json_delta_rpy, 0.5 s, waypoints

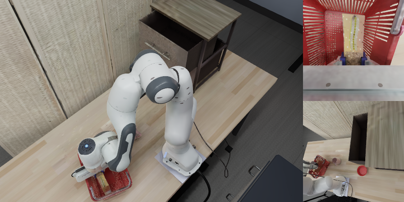R 161 387 111, 0 0 -100, 24 97 0, 27. Camera -330 514 1315, 42 -41 -81, -70 -71 0

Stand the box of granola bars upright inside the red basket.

{"arm": {"grip": 0.55}}
